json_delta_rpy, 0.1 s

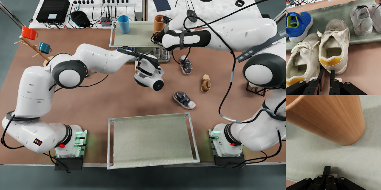R 644 -66 205, 36 43 -83, 7 -90 -44, 0. L 506 -2 41, 73 17 -67, 1 -97 -23, 16. Camera -50 18 932, 35 1 -94, -1 -100 -1

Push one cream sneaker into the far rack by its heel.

{"left": {"position": {"x": 0.5, "y": -0.2, "z": 0.4}, "rotation": {"roll": -0.1, "pitch": -0.1, "yaw": -0.3}}}
